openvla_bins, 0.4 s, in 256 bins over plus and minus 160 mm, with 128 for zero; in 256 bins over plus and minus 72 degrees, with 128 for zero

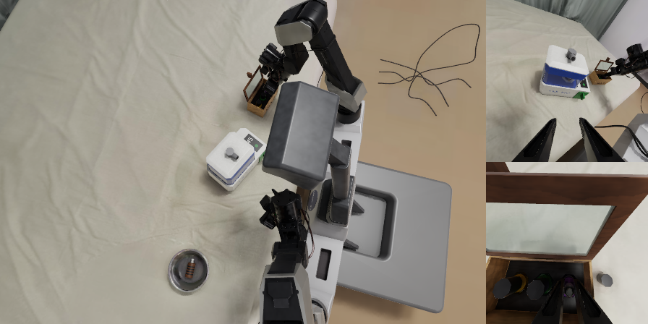R 98 -300 1126, -30 13 94, 46 -85 26, 11. L 82 102 844, -23 -37 90, 63 -76 -16, 30. Camera 1051, 0 -29 -96

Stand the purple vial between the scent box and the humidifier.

129 119 89 128 128 128 1 128 128 128 128 128 128 80
